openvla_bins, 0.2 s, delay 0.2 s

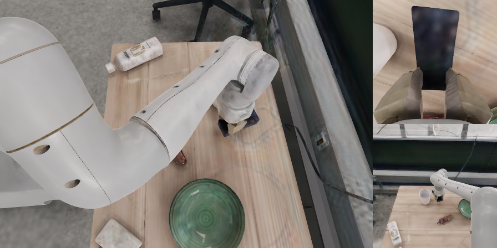R 130 3 736, -1 45 89, 44 80 -40, 52. Camera 712, 1 -45 -89

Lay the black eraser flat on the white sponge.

98 149 110 128 137 145 17
